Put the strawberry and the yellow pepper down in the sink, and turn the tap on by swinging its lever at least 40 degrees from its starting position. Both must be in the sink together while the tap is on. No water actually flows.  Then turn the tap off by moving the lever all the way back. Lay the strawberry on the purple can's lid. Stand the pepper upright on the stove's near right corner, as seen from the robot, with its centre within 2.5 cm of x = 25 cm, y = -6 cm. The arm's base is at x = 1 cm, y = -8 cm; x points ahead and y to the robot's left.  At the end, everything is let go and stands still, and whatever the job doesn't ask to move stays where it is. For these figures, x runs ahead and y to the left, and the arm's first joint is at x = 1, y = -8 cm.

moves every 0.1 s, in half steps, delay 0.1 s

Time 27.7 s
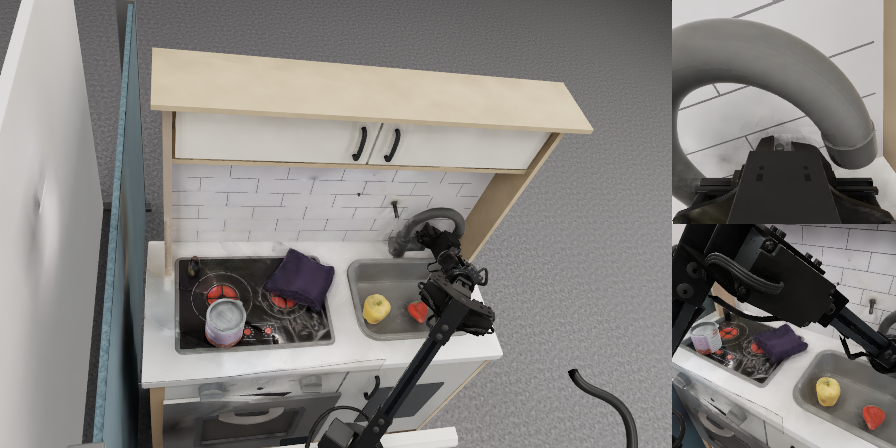C549 R597710428490528595406467499013

R503500500500500500495
R503498500500502500495
R502500501500502500495
R503500500500500497495
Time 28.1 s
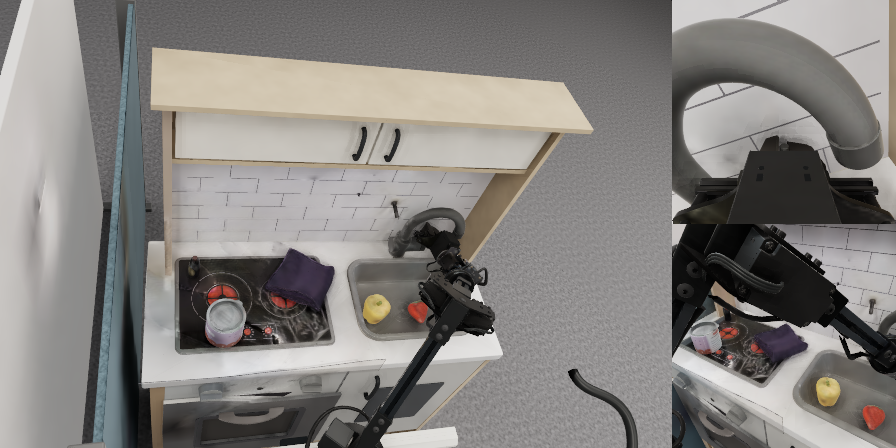C549 R596710428488527595406466498007

R503500500500500497495
R504498493504506498507
R507496485507512498500
R508496475510522501500
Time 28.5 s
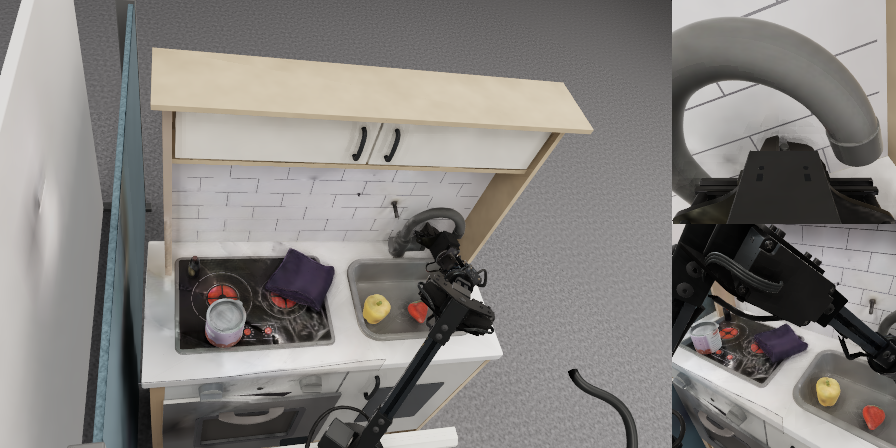C549 R596710428489526596406465499007

R510498467512528505500
R512504465509530514500
R510506467510528516500
R510506474505516510500
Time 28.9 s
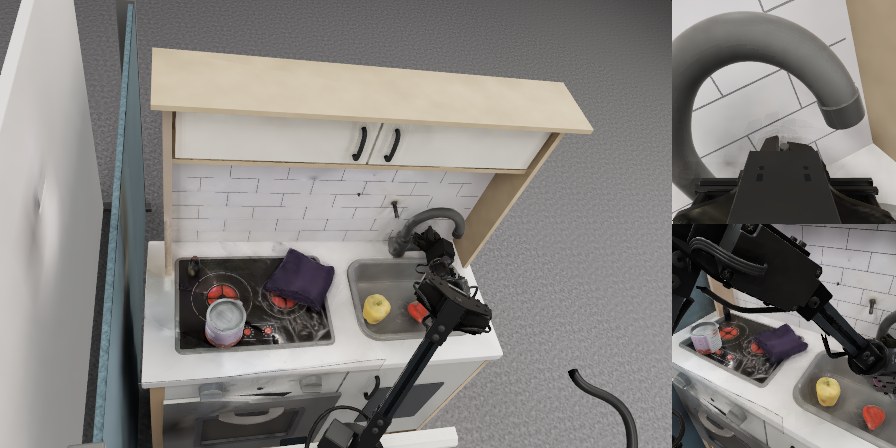C549 R597709426506518598409460513007

R510510474502516513500
R511512472506522518500
R511512472504518514500
R511514472504516514500
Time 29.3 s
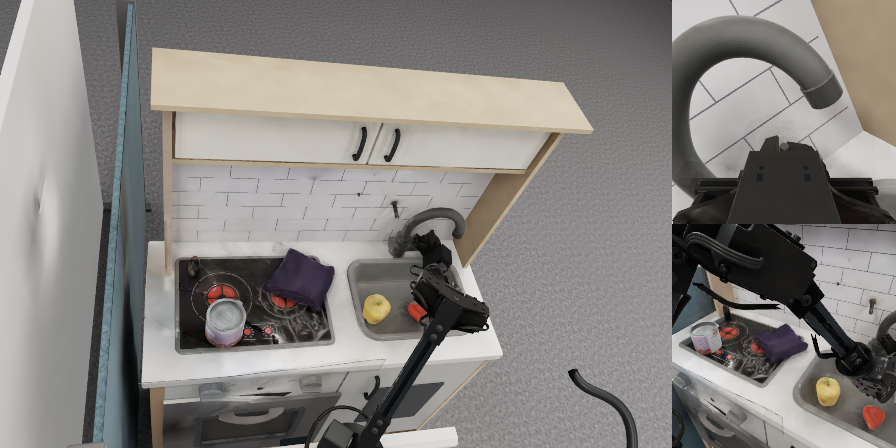C549 R597708424518512598417448521007

R512516471507518519500
R511516475506516518500
R511520475502514515507
R512518474502516515500
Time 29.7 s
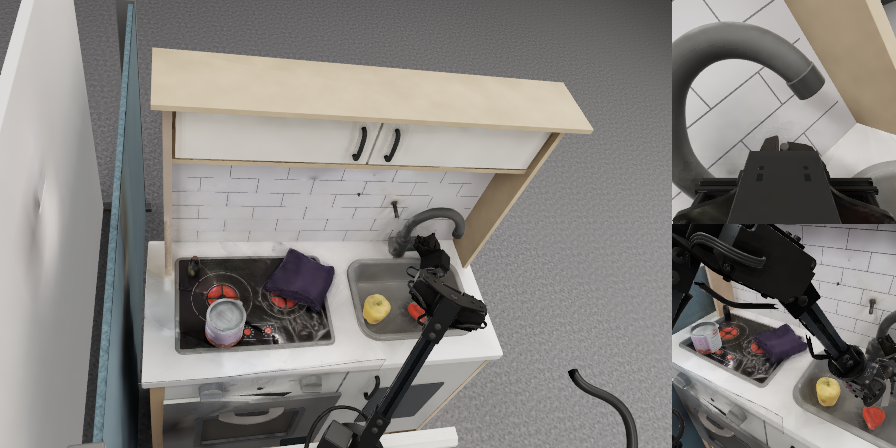C549 R597708423525508597425439525007

R513516476499512510500
R510516479496506505500
R510514479496504505500
R511514481496504505500
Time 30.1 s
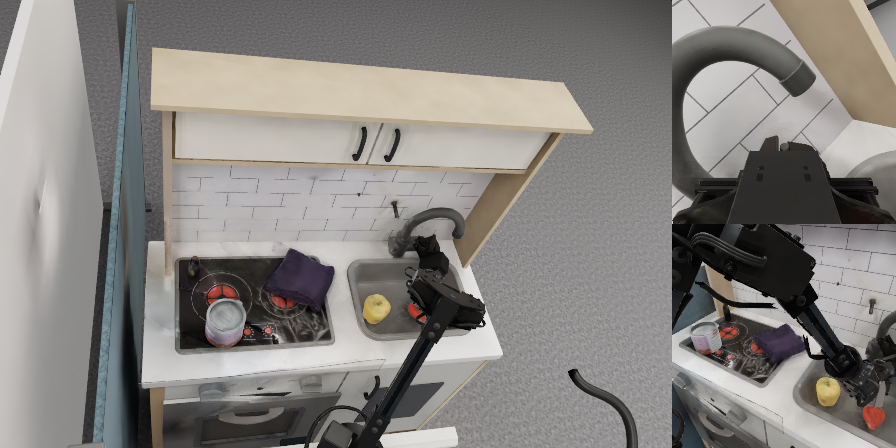C549 R597708422528507596428435526007

R511516481496506505500
R510516479496504505500
R511516481496504505500
R509516481496504505500
R509512484493500496500
R508510488489494491500
R505510491486488483500
R504502498484480473500
R502500504481476470500
R502498507484476470507
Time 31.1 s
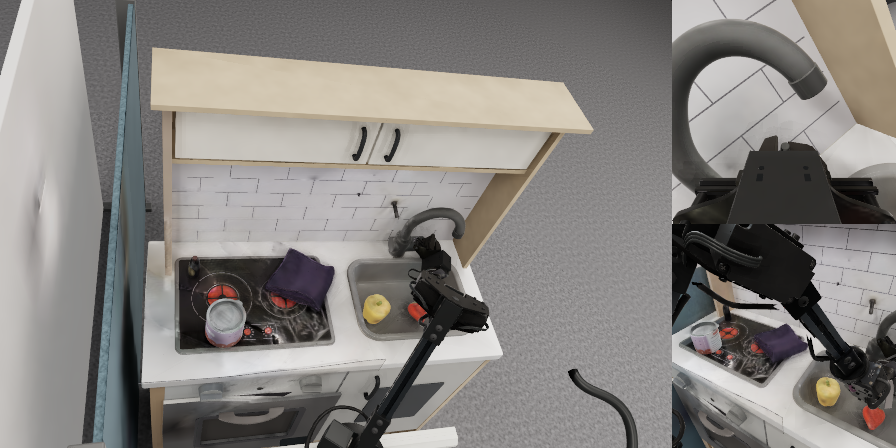C549 R597709422521510597421443523008

R498498514485472474500
R497502519484470478500
R496502520489476485500
R497500521494482492500
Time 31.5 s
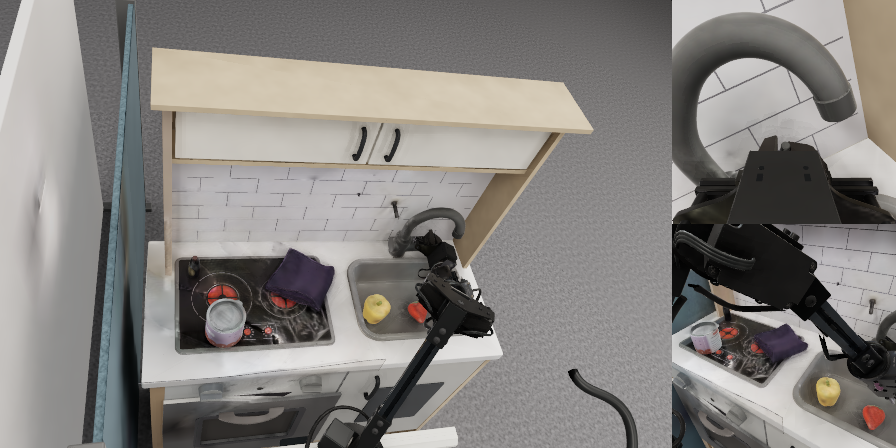C549 R597709423502520598408463510009

R497502519495486496500
R497502519497488497500
R498502511497492500500
R495502512497494500500
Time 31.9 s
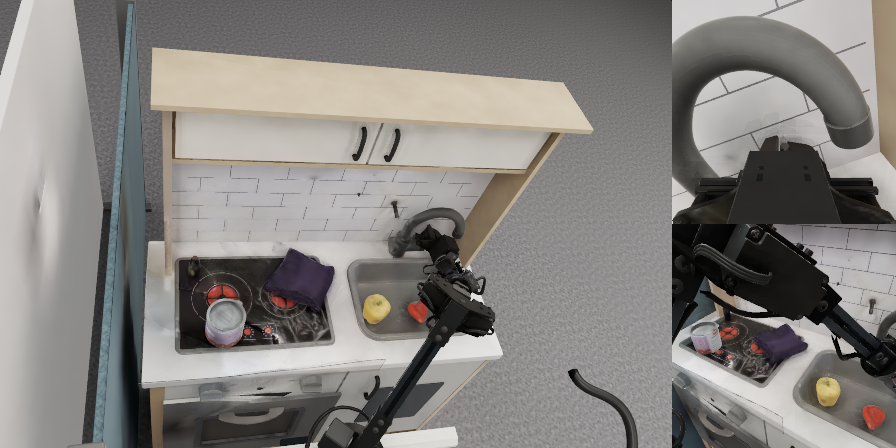C549 R597709426494522597406466502007

R495502514497494500500
R496504517499494502500
R498502511
R498500506
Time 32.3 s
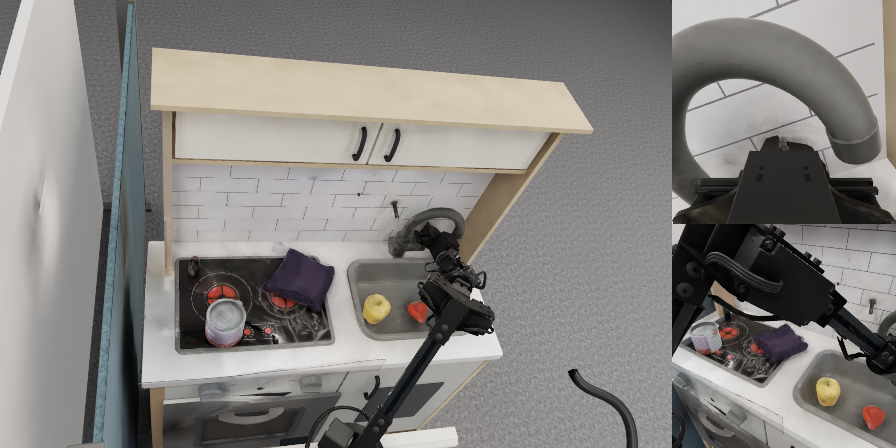C549 R596709428490524597406466499007

R499500504
R499500504
R498500506
R498502506
R498500506
R499502504
R498502506500498500523
R498500506500498500523
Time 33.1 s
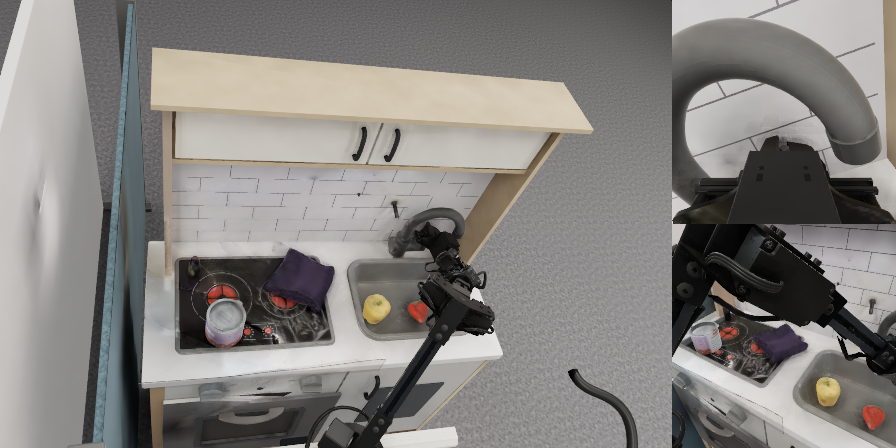C549 R597709428491524597406466499011

R495500503499498502514
R492498503
R492500503
R492500503
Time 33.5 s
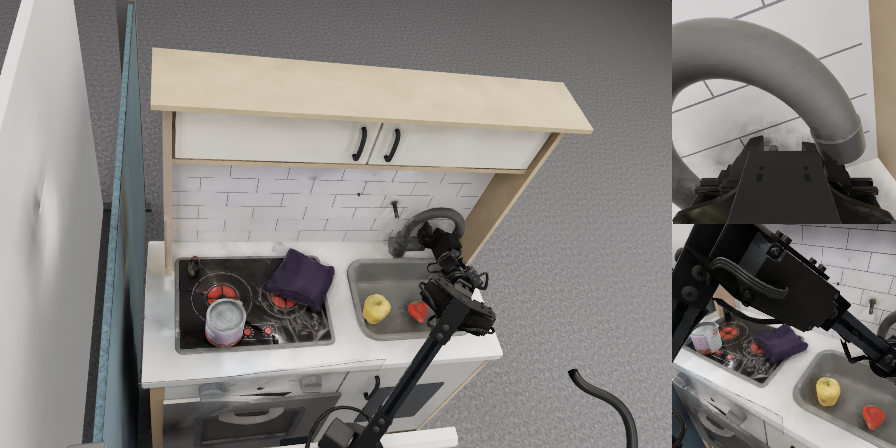C549 R598710428492524597406466500029

R495498503
R497498492496498499500
R500494482491498498500
R505496464480498496500
R511490448473500495500
